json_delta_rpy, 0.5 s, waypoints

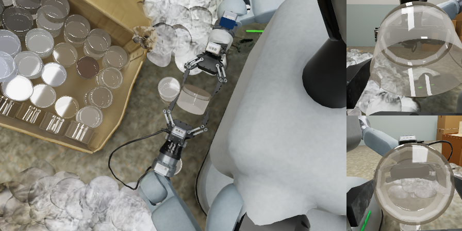R 169 -56 389, 0 100 -5, 100 0 -1, 93. L 167 -40 369, 0 -99 17, -100 1 1, 101. Camera 135 190 1085, 10 -21 -97, -91 -41 0

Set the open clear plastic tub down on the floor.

{"right": {"position": {"x": -0.2, "y": 12.6, "z": -73.1}, "rotation": {"roll": -31.9, "pitch": -0.1, "yaw": 0.2}, "grip": 0.80}, "left": {"position": {"x": 1.1, "y": 2.8, "z": -83.2}, "rotation": {"roll": 30.2, "pitch": -0.6, "yaw": 0.1}}}
